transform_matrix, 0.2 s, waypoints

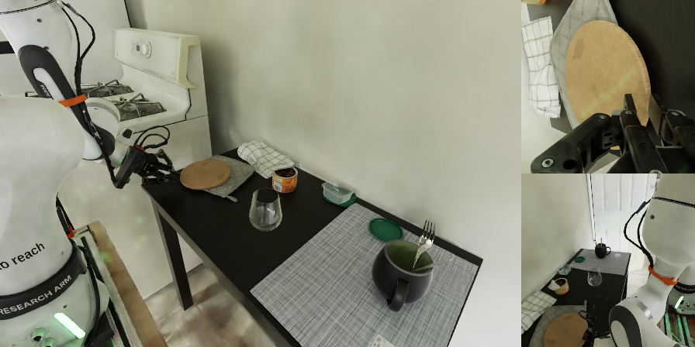R 357 308 44, 76 -23 -61, -59 17 -79, 20. Camera 94 -430 518, 56 63 -53, 75 -66 1
matrix: -0.282 -0.590 0.756 0.357 -0.959 0.169 -0.226 0.308 0.005 -0.789 -0.614 0.044; gripper: 0.020

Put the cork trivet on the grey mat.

matrix: -0.266 -0.554 0.789 0.362 -0.964 0.150 -0.219 0.325 0.004 -0.819 -0.574 0.038; gripper: 0.021
